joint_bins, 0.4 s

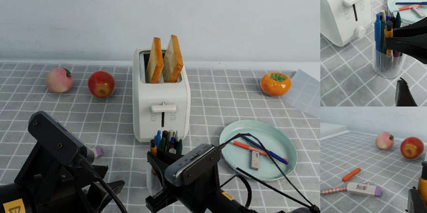R joints 51 110 -33 12 -68 -4, 314 21 131, 76 64 -11, 64 -77 -3, 10. L joints -42 57 -29 1 9 -3, 226 92 192, 62 -55 -56, -67 -74 -1, 28. Camera 16 29 525, 74 -3 -67, -1 -100 3

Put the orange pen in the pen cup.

128 128 128 128 128 128 16 128 128 128 128 128 128 71
